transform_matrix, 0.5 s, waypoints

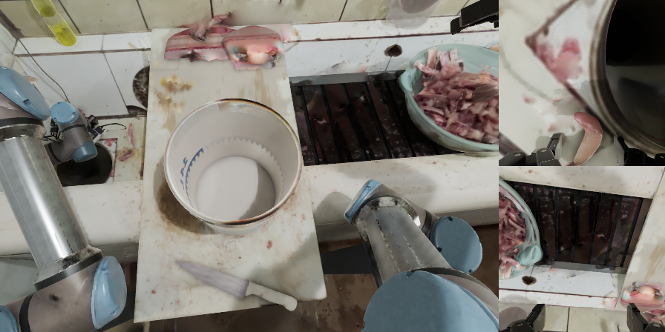R 372 -494 424, 48 0 -88, -2 100 -1, 87. L 705 546 -284, 30 23 -92, -71 70 -6, 60. Camera 30 12 758, 36 -12 -92, -19 -98 5
right matrix: -0.876 -0.018 0.483 0.372 -0.020 1.000 0.002 -0.494 -0.482 -0.008 -0.876 0.424; gripper: 0.087
left matrix: -0.631 -0.714 0.304 0.705 -0.678 0.698 0.231 0.546 -0.377 -0.061 -0.924 -0.284; gripper: 0.060

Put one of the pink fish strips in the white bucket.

left matrix: -0.634 -0.710 0.306 0.706 -0.673 0.702 0.234 0.546 -0.381 -0.057 -0.923 -0.285; gripper: 0.029
